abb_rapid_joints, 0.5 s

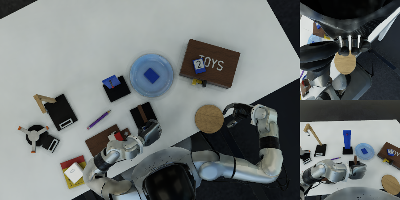R joints 70 -71 -38 -3 26 -4 57, 73 -297 105, -25 85 -46, -63 21 74, 59, tips -11 -55 139, -12 -129 135, 5 -76 88, 19 -80 86, 30 -85 75. L joints -24 33 -39 -42 67 -50 -47, 170 -11 102, 51 1 -86, -22 -97 -13, 52, tips -6 65 137, -7 131 135, 7 79 84, 22 81 85, 36 82 77. Camera 183 -22 1339, 6 -3 -100, -40 -92 0
T_ROB_R: MoveAbsJ [69.5,-70.6,-38.3,-3.0,26.4,-3.7,56.9], vmax, fine, tool0;
T_ROB_R: g_MoveTo 59.1;
T_ROB_R: Set_thumb [-11.2,-55.0,139.2];
T_ROB_R: Set_index [-12.0,-129.2,135.4];
T_ROB_R: Set_middle [5.1,-75.9,87.6];
T_ROB_R: Set_ring [19.2,-79.6,85.6];
T_ROB_R: Set_little [30.3,-84.9,75.1];
T_ROB_L: MoveAbsJ [-24.0,32.7,-39.4,-42.0,66.6,-50.1,-46.6], vmax, fine, tool0;
T_ROB_L: g_MoveTo 52.0;
T_ROB_L: Set_thumb [-6.3,65.4,137.3];
T_ROB_L: Set_index [-7.4,131.5,134.5];
T_ROB_L: Set_middle [6.7,78.7,84.5];
T_ROB_L: Set_ring [21.6,81.0,84.6];
T_ROB_L: Set_little [35.6,81.9,77.0];

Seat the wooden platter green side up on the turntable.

T_ROB_R: MoveAbsJ [63.7,-70.9,-30.3,15.9,35.0,2.2,67.6], vmax, fine, tool0;
T_ROB_R: g_MoveTo 41.0;
T_ROB_R: Set_thumb [-8.8,-61.5,138.5];
T_ROB_R: Set_index [-9.2,-121.2,135.6];
T_ROB_R: Set_middle [5.1,-75.9,87.7];
T_ROB_L: g_MoveTo 55.7;
T_ROB_L: Set_thumb [-6.2,65.6,137.3];
T_ROB_L: Set_index [-7.3,131.2,134.6];
